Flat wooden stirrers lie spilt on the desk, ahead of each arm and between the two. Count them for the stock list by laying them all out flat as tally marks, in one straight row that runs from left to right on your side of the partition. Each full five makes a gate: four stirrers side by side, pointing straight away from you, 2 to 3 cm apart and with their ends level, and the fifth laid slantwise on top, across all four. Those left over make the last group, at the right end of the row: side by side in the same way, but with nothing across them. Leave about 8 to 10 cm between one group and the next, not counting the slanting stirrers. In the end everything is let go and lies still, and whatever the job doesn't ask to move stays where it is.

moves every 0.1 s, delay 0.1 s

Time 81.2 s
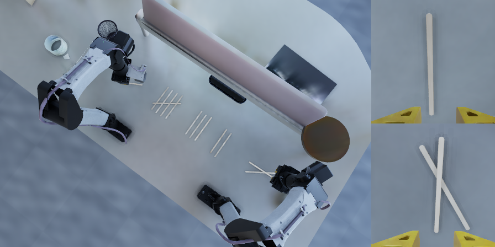C584 R590713218501600502447502415021 L432718327497600496486496401022

R499507500498503503500 L501489505503500498500
R499507500499502503500 L501489505503500498500
R499507500499501503500 L501489505503499498500
R499505500499501503500 L501491504503499498500
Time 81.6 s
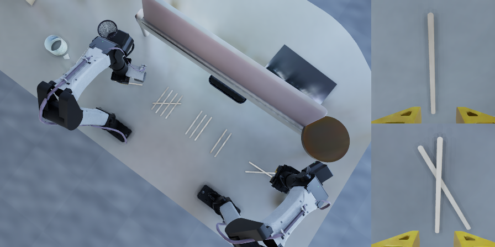C584 R590714218500600501446501416021 L432717327497600497486497401022

R499503500 L501494502
L500497500
hold
hold
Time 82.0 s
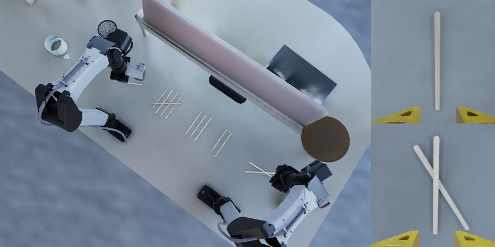C584 R589715218498600500445499417021 L431716328498600499486499401022

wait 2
R493507506 L498509501
R485514511 L495519501
R478522514 L492529499
R470529514 L490536494496501501500
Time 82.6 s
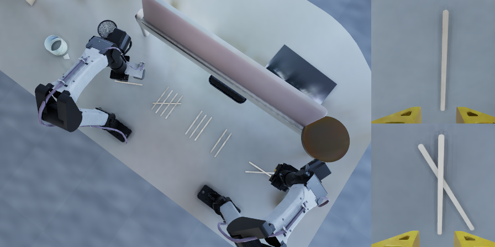C584 R589716220499600500444500417021 L431717330499600502487502401022

R471531511499502501500 L491538493496501501500
R474531509 L493540492495501501500
R480522504 L495532489494501502500
R485521501 L496529488494501502500
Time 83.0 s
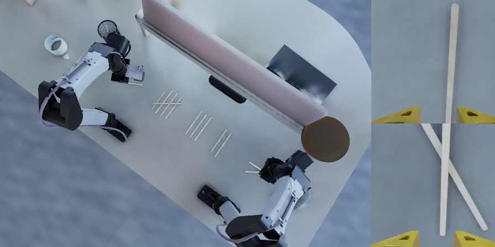C584 R582725225499600500444500417021 L429726331500600503487503401022

R488523500 L497527491495501501500
R487525499 L497528491495501501500
R487521496498500503500 L496524489494501502500
R488519496498499503500 L497521489494501502500
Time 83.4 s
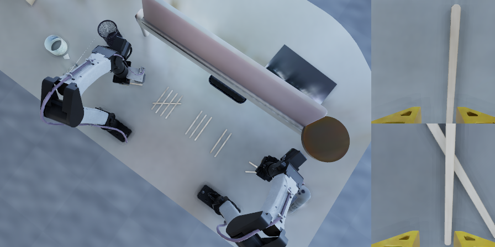C584 R581730226500600501442501418021 L429731331500600503487503401022

R490517497 L497520490495501501500
R489518496498499502500 L497521490495500501500
R488518496498499503500 L497520489495500501500
R489515496498499502500 L497518489495500501500
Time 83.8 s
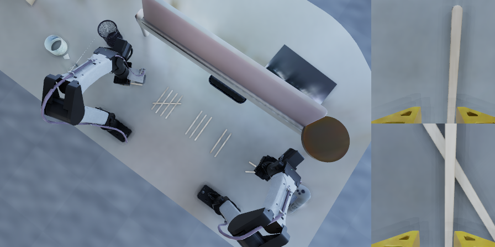C584 R581734226500600501442501419021 L429734331500600503487503401022

R489515496498498502500 L497518489495500501500
R489515496498498502500 L497519489495500501500
R489515496498498502500 L497518488495500502500
R489512495498498502500 L496516488494500502500
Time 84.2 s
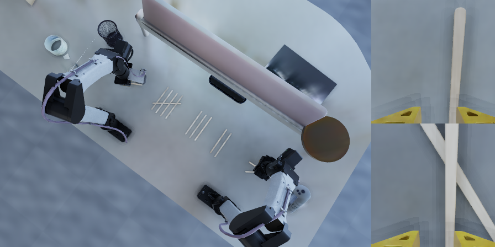C584 R581736226500600501442501419021 L429736331500600503487503401022

R489509495498498502500 L497514489495500502500
R490508496498498502500 L497513490495500501500
R490508496498498502500 L497512490496500501500
R490508496498498502500 L497512490496500501500
